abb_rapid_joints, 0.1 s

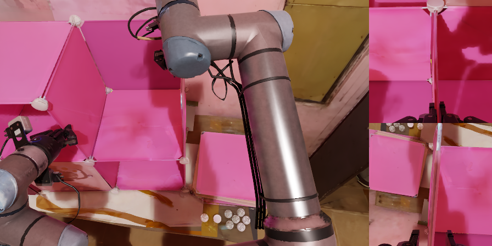R joints 106 -76 54 -82 -94 9, 574 32 696, 26 0 -97, -11 99 -3, 36. L joints 77 -133 137 -147 -73 -11, 405 370 580, 82 10 -57, -12 99 0, 6. Camera 85 -34 1187, 53 6 -84, 11 -99 0
T_ROB_R: MoveAbsJ [105.6,-75.9,54.0,-81.9,-93.6,9.1], vmax, fine, tool0;
T_ROB_R: g_MoveTo 35.7;
T_ROB_L: MoveAbsJ [76.8,-132.8,136.9,-147.0,-73.1,-11.2], vmax, fine, tool0;
T_ROB_L: g_MoveTo 5.8;

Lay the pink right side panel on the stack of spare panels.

T_ROB_R: MoveAbsJ [105.5,-75.9,54.3,-82.5,-93.4,9.3], vmax, fine, tool0;
T_ROB_R: g_MoveTo 35.9;
T_ROB_L: g_MoveTo 0.1;
